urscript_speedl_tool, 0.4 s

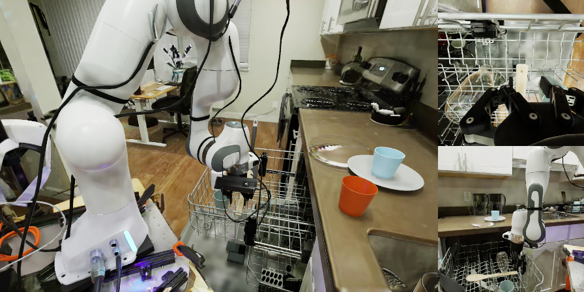R 76 592 654, 7 100 5, -96 5 26, 54. Camera 410, 0 46 89, 100 0 0

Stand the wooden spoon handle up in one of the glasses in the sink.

speedl(in_tool([-0.001, -0.004, 0.096, 0.00, 0.00, 0.00]), a=5)
rq_move(98)
